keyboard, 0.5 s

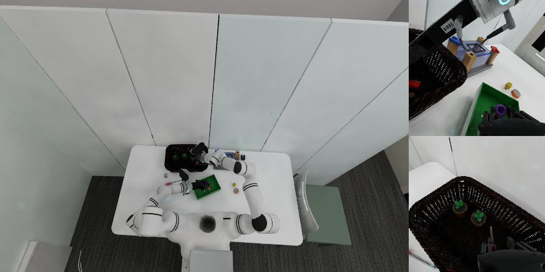R -44 1359 622, -39 82 41, 72 0 69, 26. L 31 1372 438, 75 58 32, 61 -40 -68, 20. Camera 1462, 1 86 50, 100 -1 0

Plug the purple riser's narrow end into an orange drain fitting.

L> d2 f13 i2 e1 j1 x20
